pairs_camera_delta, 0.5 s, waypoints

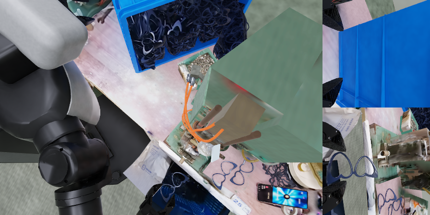R 27 356 947, 55 -47 69, 74 66 -13, 62. L -288 -410 932, 77 -12 63, 34 91 -23, 92. Camera 1059, 0 -24 -97

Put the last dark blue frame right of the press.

R: position x=+207 y=-20 z=-8 rotation rx=-0.6 ry=+1.4 rz=-5.4 grip=-11
